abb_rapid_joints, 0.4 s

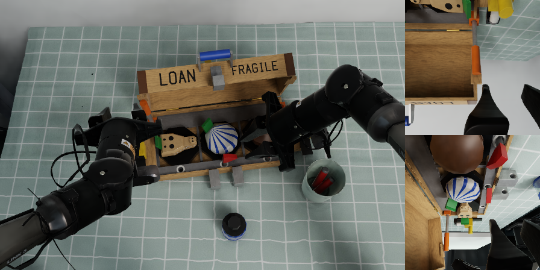R joints 20 98 -63 44 62 71, 275 -69 122, -11 60 -79, -98 -18 0, 30. L joints -46 81 -42 71 42 73, 327 165 165, 79 10 -60, -12 99 1, 45. Camera 3 0 849, 38 3 -93, 0 -100 -3
T_ROB_R: MoveAbsJ [20.2,98.1,-63.1,44.1,62.1,70.9], vmax, fine, tool0;
T_ROB_R: g_MoveTo 29.8;
T_ROB_L: MoveAbsJ [-46.5,81.4,-42.3,71.1,42.2,73.5], vmax, fine, tool0;
T_ROB_L: g_MoveTo 44.7;

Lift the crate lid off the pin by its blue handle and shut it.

T_ROB_R: MoveAbsJ [24.1,89.7,-77.0,35.2,59.8,80.3], vmax, fine, tool0;
T_ROB_R: g_MoveTo 29.9;
T_ROB_L: g_MoveTo 46.1;
